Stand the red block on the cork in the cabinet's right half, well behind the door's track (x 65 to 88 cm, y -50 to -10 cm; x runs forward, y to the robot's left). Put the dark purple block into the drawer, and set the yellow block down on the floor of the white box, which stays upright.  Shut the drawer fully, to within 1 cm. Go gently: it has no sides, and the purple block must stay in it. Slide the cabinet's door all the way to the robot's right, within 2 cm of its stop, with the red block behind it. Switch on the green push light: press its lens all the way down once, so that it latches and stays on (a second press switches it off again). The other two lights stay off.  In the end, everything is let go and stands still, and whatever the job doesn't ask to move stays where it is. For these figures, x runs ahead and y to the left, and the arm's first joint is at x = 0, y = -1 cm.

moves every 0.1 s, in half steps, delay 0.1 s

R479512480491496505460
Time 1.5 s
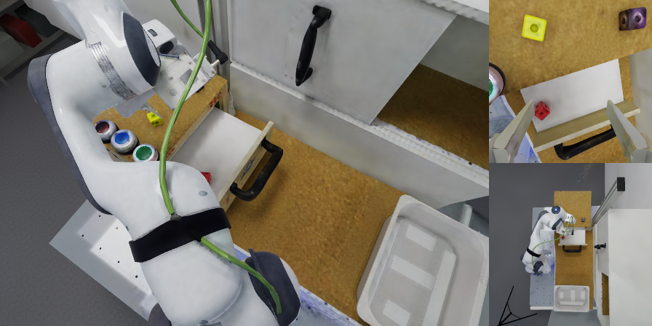C563 R451638362513598518570478568080e493607248

R457522460482492513460
R453526456480492514460
R448530448478490513460
R446534441476490514466
R438538432474488515484
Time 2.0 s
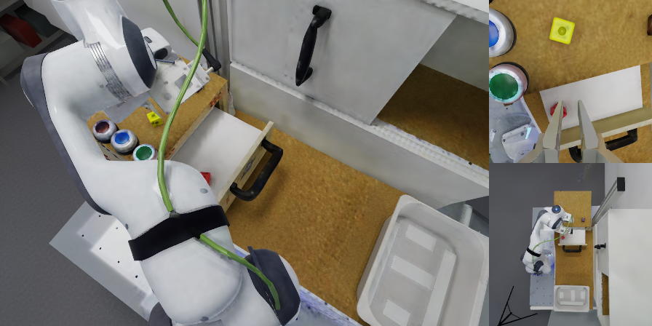C563 R444641356506599510568489572008e493607248

R454530446481490511500
R454532446487494505500
R451532441492496502500
R441536433
R454530443
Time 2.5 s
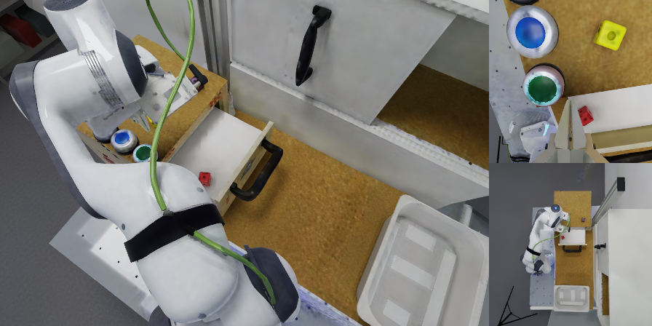C563 R433647347500600500564500576000e493607248

R465536453
R476542463503506501500
R486538476504506502500
R495542484504506502500
R502540492505504501500
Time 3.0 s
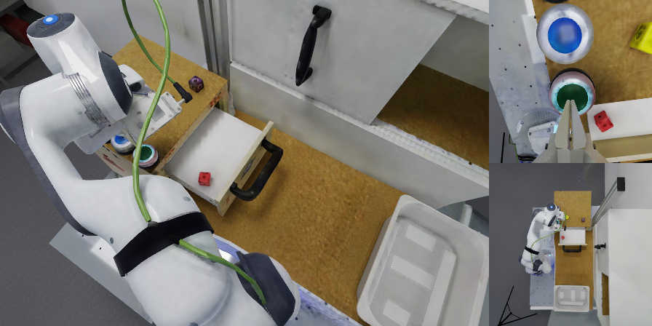C563 R427654340501600498564501577000e492607245

R504538495505504501500
R504534495505504501500
R503528493504504502500
R503524493
R503522493
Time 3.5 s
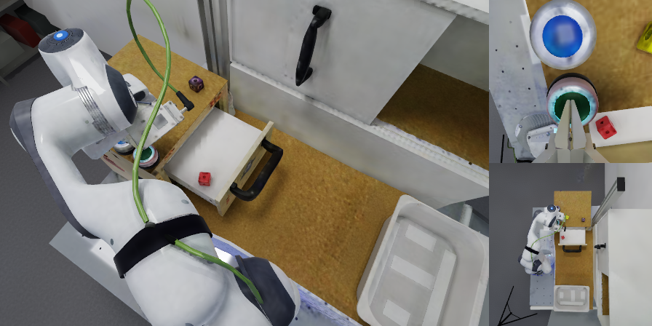C563 R427660340501600498565501576000e492607243

R503520493
R503520493
R503518493
R503518493
R503518493
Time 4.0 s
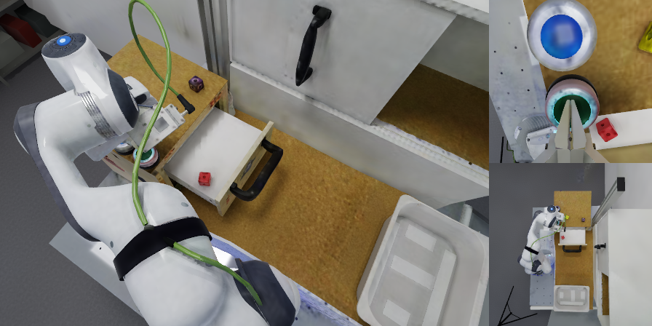C563 R427661340501600499565500576000e492607242

R503518493
R503518493
R503518493
R503516493
R503514493
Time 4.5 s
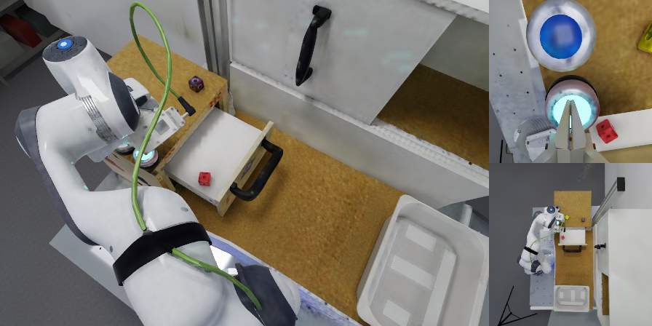C563 R427662340500600501565499576000e492607241

R503514493
R503512493
R503510493
R503510493
R503510493
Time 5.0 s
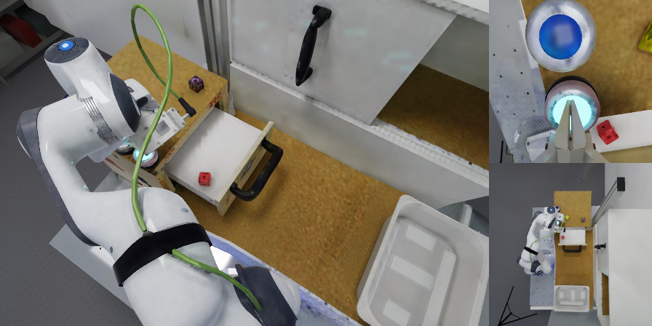C563 R427662340500600501566500575000e492607241

R503510493
R503510493
R503510493
R503510493
R503510493
R503510493
R504486495
R505462497
R514452515498498501500
R522444533
R534450561502496503540
R542460582502496503540
R548474595502494503540
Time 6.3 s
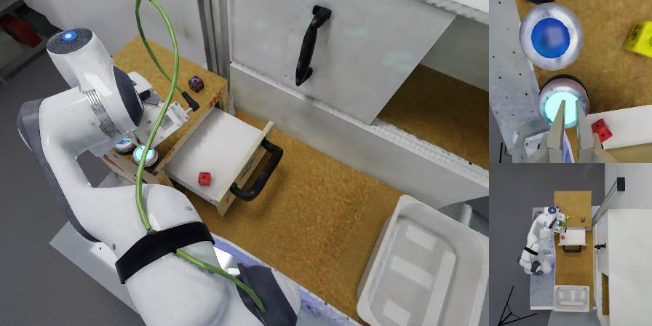C563 R429658344498600502566500575020e492607242

R537480585501496502535
R536482591504494502522
R534482596505494501509
R539480605507494503500
R533480590505494501500
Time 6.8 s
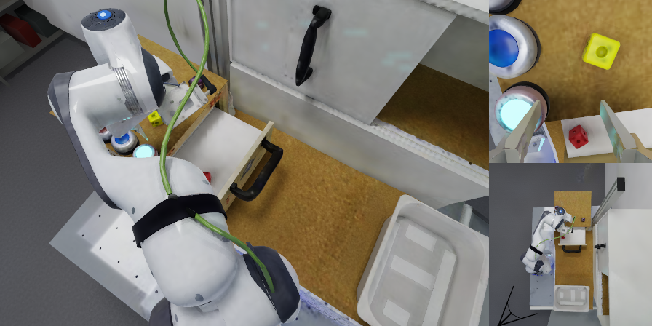C563 R436659357495600502564502576066e493607250

R535480593505494501500
R538482598505494501500
R540482606508494502500
R537482592508496502500
R539482596507496503500
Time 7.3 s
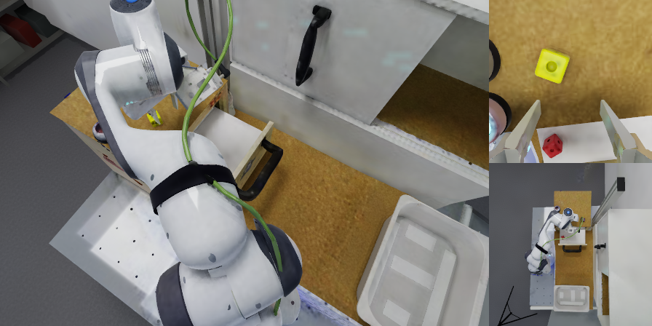C563 R442659370492600504563502578066e494607259

R540482597505496501500
R543482607507494500500
R537482592507496500500
R539486596505496501500
R538486594505496501500
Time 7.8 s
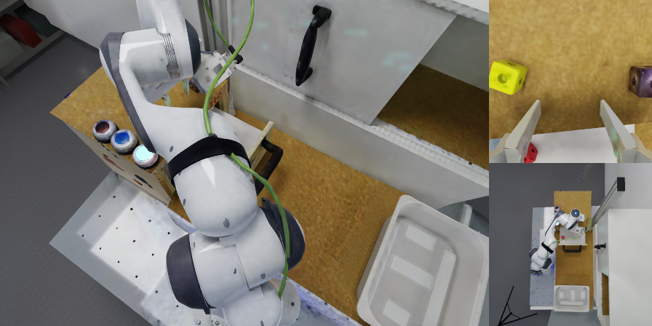C563 R449659384489599506562502579066e496609268

R538484591505496501500
R535484586505496501500
R532484576505496501500
R527486565504496500500
R525484557506496499500
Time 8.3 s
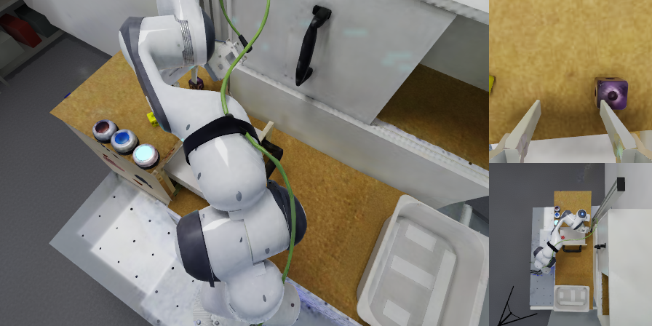C563 R453660395486599507561503580066e498611277

R523484549505498497500
R522484545
R523486542
R522486540503498498500
R524488539
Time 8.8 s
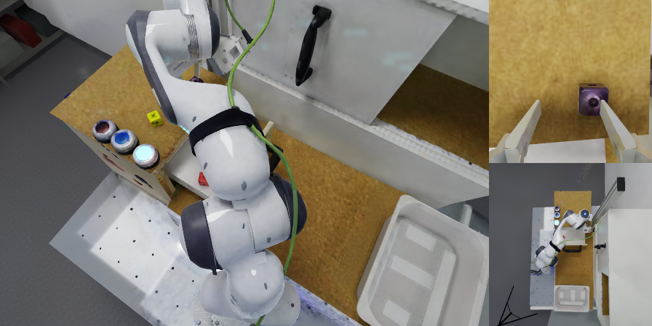C563 R455660400485599509560502580066e499613281

R523488535
R522488529
R519488524
R519486519
R517486517
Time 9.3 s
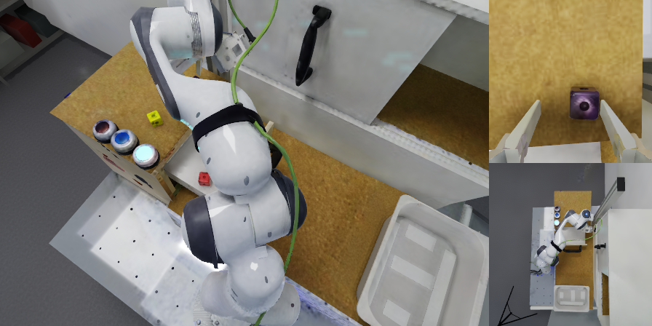C563 R456660403484598509560502580066e499614283

R517486517
R515488514
R510492508
R504496502
hold
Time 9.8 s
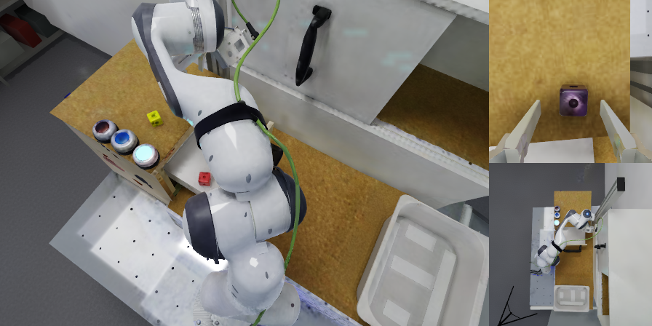C563 R458658405486598510559500580066e500614285

hold
R498500497
R498500497
R498500497
R498500497
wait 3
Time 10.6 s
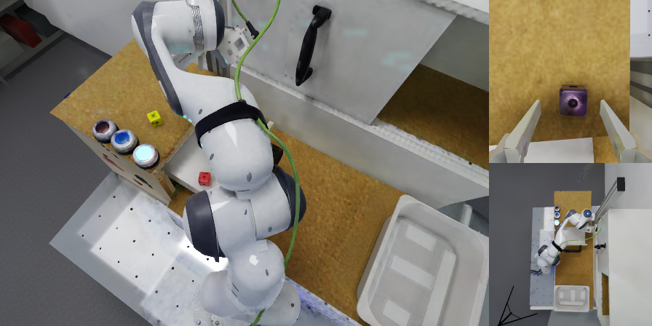C563 R458658405486599509559501581066e500615286

hold
R500530500
R498558501
R498562501
R499558505
R500546504
R501532506
R503524505505502501500
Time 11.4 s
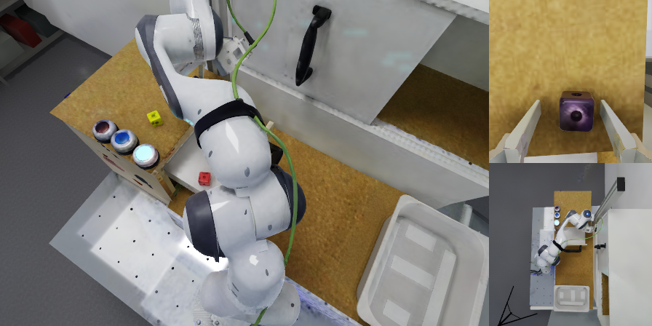C563 R457667405487599507559502581066e500615286

R505516504505502501500
R505510504505502501500
R505506504505502501460
R507504503505502501460
R507502503505502501460
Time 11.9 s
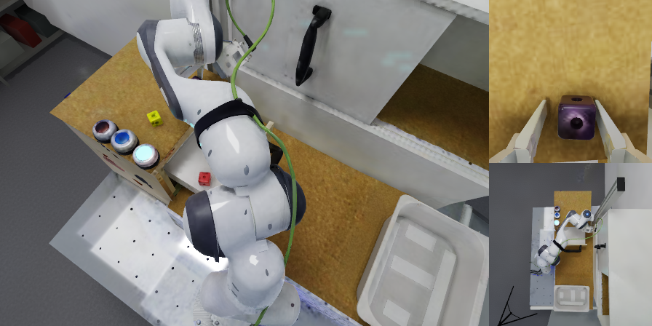C563 R457669405487599507559502581044e500615286

R507502503505500501465
R505502501505500501465
R506502499503500501465
R506468494
R507434491
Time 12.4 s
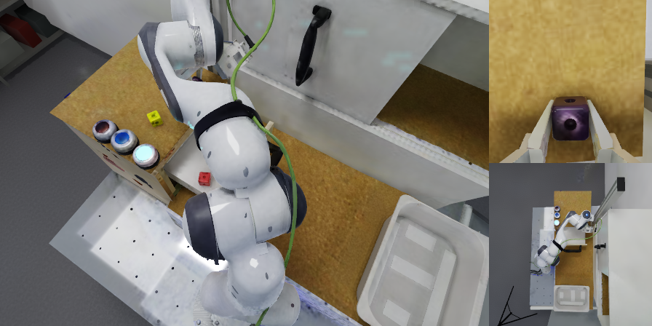C563 R457669406487599510559500581035e500614285

R503436493
R500448493
R497468495
R495486496
R496492498494500501490
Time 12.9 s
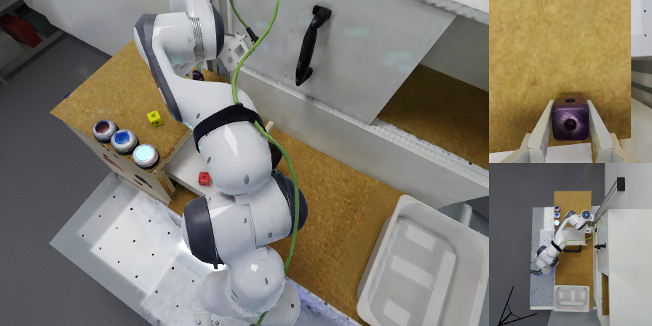C563 R458662405487598513560498580035e500613283

R496492498494500501490
R494492501
R493494504
R492498507
R490502506
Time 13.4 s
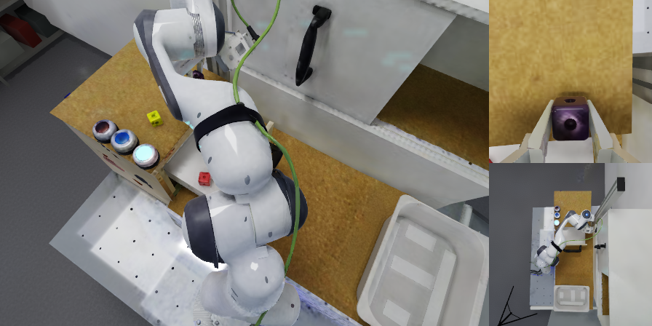C563 R459661404487599511559499580035e500614284

R490504503
R491502501
R495500499
R498498497
R501496497
